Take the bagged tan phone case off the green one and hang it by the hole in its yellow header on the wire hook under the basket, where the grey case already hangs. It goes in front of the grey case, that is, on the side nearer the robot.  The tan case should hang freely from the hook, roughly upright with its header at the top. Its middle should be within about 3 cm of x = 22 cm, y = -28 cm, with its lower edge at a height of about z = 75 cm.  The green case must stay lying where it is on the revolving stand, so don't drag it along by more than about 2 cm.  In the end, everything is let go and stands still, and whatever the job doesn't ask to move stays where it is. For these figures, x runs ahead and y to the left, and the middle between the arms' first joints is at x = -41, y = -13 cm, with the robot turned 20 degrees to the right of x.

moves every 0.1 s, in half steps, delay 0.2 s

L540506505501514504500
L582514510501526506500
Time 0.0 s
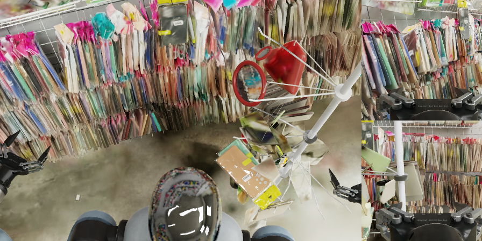C568 R618830352471526592595498531104e577851232 L394830371543526587589502455104e414849244

L608518515502534508500e462466484
L614518514502538508500e445456482
L615526509498540511500
L613524512500538510500
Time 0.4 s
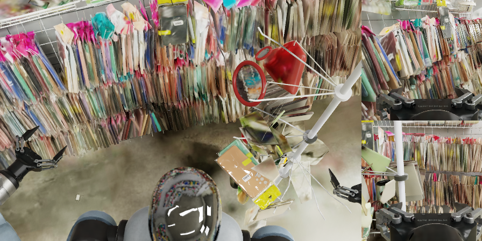C568 R618830352471526592595498531104e577851232 L413833374559527576577507437104e409846244

L614520514500538508500e435470529
L614516514502540508500e424462537
L608522509500540510500
L607520511500538508500
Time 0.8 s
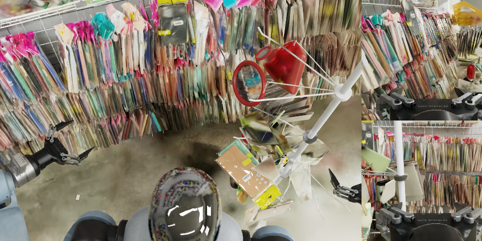C568 R618830352471526592595498531104e577851232 L433837377574530560560512421104e398841248

L601518512502538508500
L599518511502538510500e430462591
L596520509502538510500e432456599
L597524503500538510500
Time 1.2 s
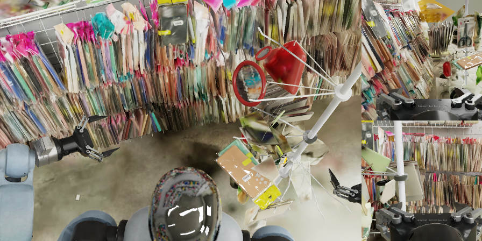C568 R618830352471526592595498531104e577851232 L454840378585535538535515408104e385836262

L595524502500538508500
L594522498502538508500
L590524499502538510500
L589524497502538510500
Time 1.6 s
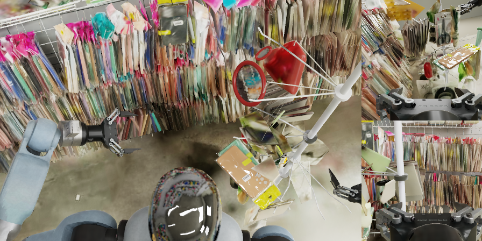C568 R618830352471526592595498531104e577851232 L474845379590541515508517402104e376830284

L590520499504538507500e535520621
L593520496502538508500e545518621
L589522495502538510500
L589520495502538508500
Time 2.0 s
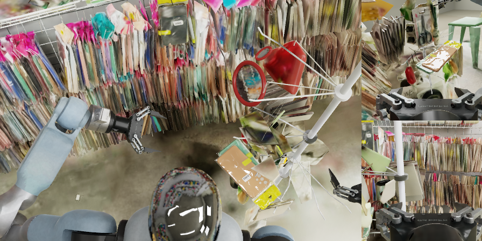C568 R618830352471526592595498531104e577851232 L492850377588546491480518404104e380833308

L587522495502536508500
L587524495502536508500e569488610
L582524492502536508500e566474604
L574526494502534510500
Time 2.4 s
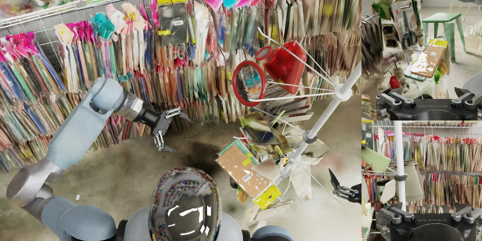C568 R618830352471526592595498531104e577851232 L510855375579552468454517413104e395837330

L571524495500530508500
L569522495500528508500
L561522497502526508500e562450574
L556520496502526508500e561442571
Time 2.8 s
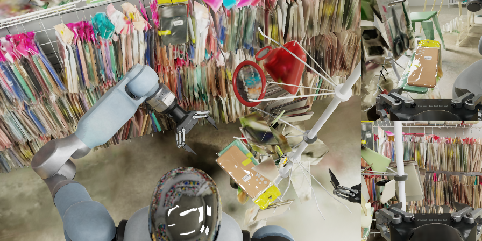C568 R618830352471526592595498531104e577851232 L526860372567556451434515426104e410833348

L529514502501514506500
L507508505
L495504505
hold
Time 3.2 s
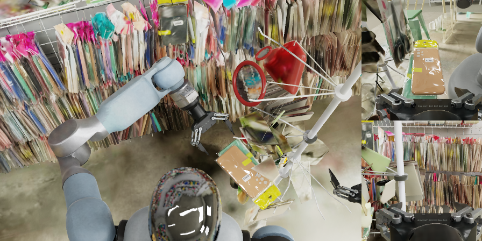C568 R618830352471526592595498531104e577851232 L535862371558559443424513437104e421825359

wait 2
L513512485
L528520469498498502500
L533528462
L530528467e502484510
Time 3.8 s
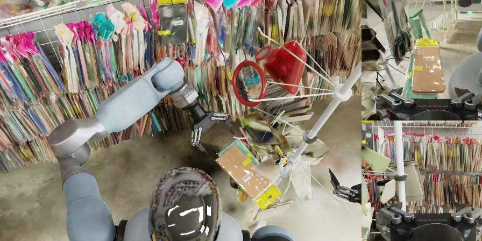C568 R618830352471526592595498531104e577851232 L536864370558559444424513436104e421825359

L520526477e497472515
L509526486
L508520492
L510516492
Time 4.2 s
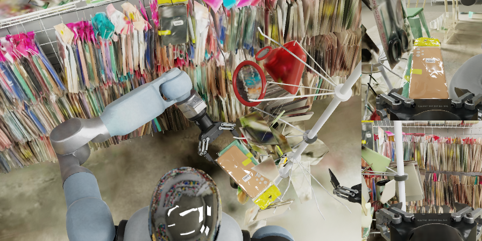C568 R618830352471526592595498531104e577851232 L541869365558559443425512435104e421824360

L507510494498500500460e500482510
L503504497498500500460e498480511
L499504504502500502460
L500502502502500500460
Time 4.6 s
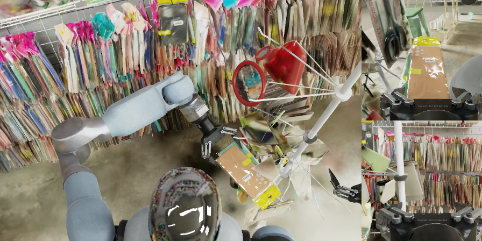C568 R618830352471526592595498531104e577851232 L542872363557558442424511436089e422824360

L500502502500500500460
L500502502500500500460
hold
hold
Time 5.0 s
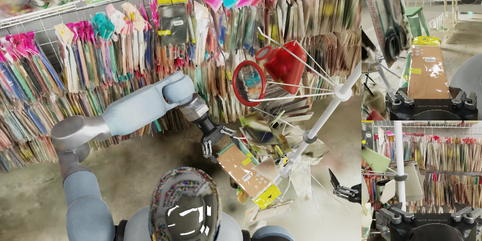C568 R618830352471526592595498531104e577851232 L542872363557558442424511436083e421822361

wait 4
L489496496
L478492493
L461490488
L451490482500498498490e442474488
L435486484501494496490e421470477
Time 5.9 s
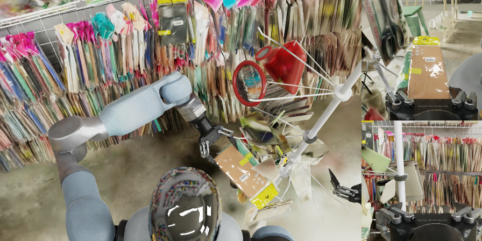C568 R618830352471526592595498531104e577851232 L539872363557559443424511436083e418821360

L422486491503492495490
L417480494504490491490
L412478493504486489490
L406472502505480487490
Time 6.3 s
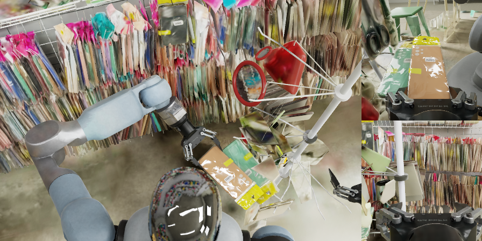C568 R618830352471526592595498531104e577851232 L525870362561558447428514432083e403817354

L404468511507476484490
L409466522508472482490
L416466529508470482490
L427466532508470482490
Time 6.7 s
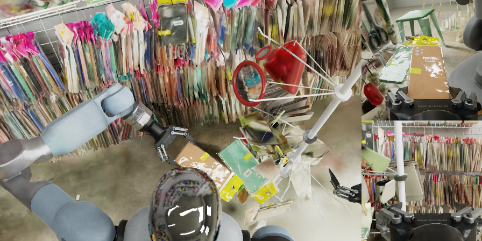C568 R618830352471526592595498531104e577851232 L506865364574554460441524423083e383811337

L436468535508468482490
L444470535508468480490
L450472534508470480490
L456474534508470480490
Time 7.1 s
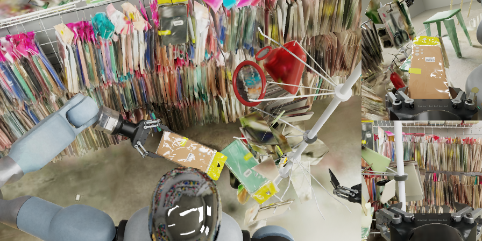C568 R618830352471526592595498531104e577851232 L492858373588545482464536414083e369803319

L461474535508468480490
L466478532508468480490
L472480529508470480490
L479484523508472480490
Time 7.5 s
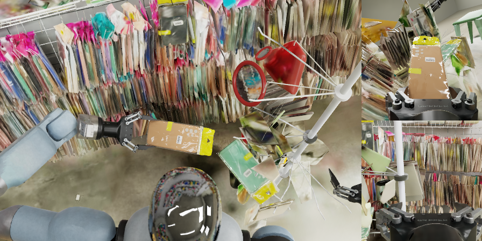C568 R618830352471526592595498531104e577851232 L483853382595531506491546412083e364796308

L483484524508470480490
L489484523507470478490
L492484520507472476490e499510486
L498486519507474476490e502522489
